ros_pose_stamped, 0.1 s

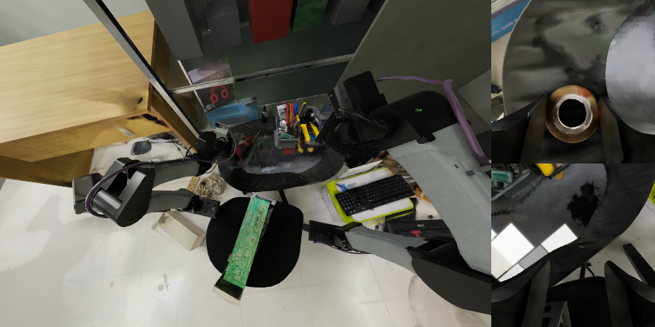R 278 -176 229, 50 -13 -86, -36 -93 -6, 51. L 325 229 18, 81 -19 -56, -24 -97 0, 48. Camera 18 10 657, 32 16 -93, 20 -98 -10
right_pose: {position: {x: 0.2784, y: -0.1759, z: 0.2285}, orientation: {x: 0.946, y: -0.182, z: 0.266, w: 0.019}}
right_gripper: {position: 0.0513}
left_pose: {position: {x: 0.3246, y: 0.2290, z: 0.0184}, orientation: {x: 0.876, y: -0.106, z: 0.468, w: 0.054}}
left_gripper: {position: 0.0485}

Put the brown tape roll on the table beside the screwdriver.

right_pose: {position: {x: 0.2786, y: -0.1758, z: 0.2286}, orientation: {x: 0.946, y: -0.182, z: 0.267, w: 0.019}}
right_gripper: {position: 0.0522}
left_pose: {position: {x: 0.3276, y: 0.2190, z: 0.0180}, orientation: {x: 0.863, y: -0.117, z: 0.486, w: 0.069}}
left_gripper: {position: 0.0056}
